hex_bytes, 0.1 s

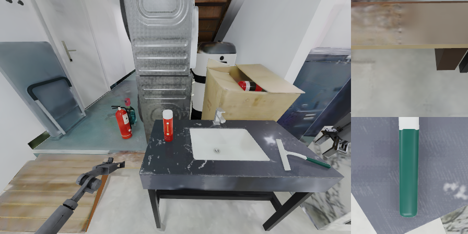R 741 460 431, -16 98 9, 48 0 88, 81. L -415 733 561, 3 64 77, 100 -1 -4, 81. Base. Camera 560, 0 53 85, 100 0 0

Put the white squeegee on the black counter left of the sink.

7FE7FF805800800800000800800800800800800000800800800
